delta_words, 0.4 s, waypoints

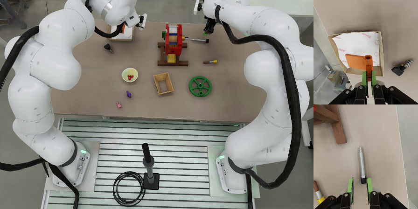R 272 986 831, -20 98 4, 23 0 97, 27. L -188 976 846, -25 94 24, -10 22 -97, 12. Camera 1076, 1 92 38, 100 -1 0

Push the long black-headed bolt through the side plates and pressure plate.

R right 9 down 26 away 4 tipaway 1 ccw 5 tipleft 1 close 1 L right 0 close 12
